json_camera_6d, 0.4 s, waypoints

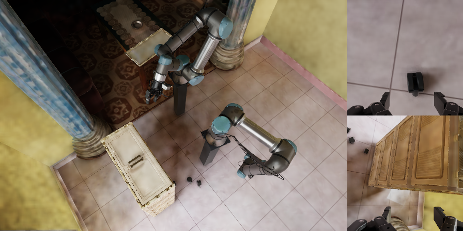R -150 -90 1487, -34 82 47, -57 22 -80, 72. L 715 529 2036, 0 45 89, 70 -63 32, 72. Camera 2162, 0 -46 -89
{"right": {"position": [-0.150, -0.090, 1.487], "rotation": [0.750, 0.536, -0.387, -0.566, 0.217, -0.796], "gripper": 0.072}, "left": {"position": [0.715, 0.529, 2.036], "rotation": [-0.710, -0.628, 0.319, 0.704, -0.633, 0.321], "gripper": 0.072}}

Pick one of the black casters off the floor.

{"right": {"position": [-0.150, -0.090, 1.487], "rotation": [0.750, 0.535, -0.388, -0.566, 0.217, -0.795], "gripper": 0.072}, "left": {"position": [0.740, 0.537, 2.026], "rotation": [-0.707, -0.630, 0.321, 0.707, -0.630, 0.320], "gripper": 0.072}}
